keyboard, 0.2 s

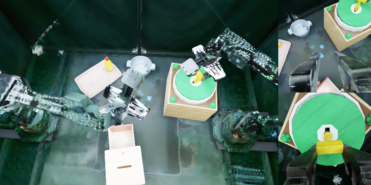R 246 670 379, -10 99 -7, -46 1 89, 42. L -4 604 265, 41 65 64, 84 0 -54, 27. Camera 927, 0 91 41, 100 -1 0

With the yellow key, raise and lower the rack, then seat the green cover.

R> a1 r4 x42
